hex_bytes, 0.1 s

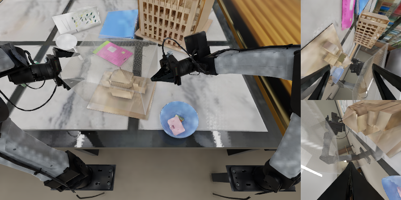R 16 392 316, -94 17 -30, 24 94 -22, 0. L -285 399 376, 75 38 55, 9 -88 47, 98. Camera 556, 0 87 50, 100 0 0

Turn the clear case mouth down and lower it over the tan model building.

82688781F7F981C829FFF83077281D8138257F2000
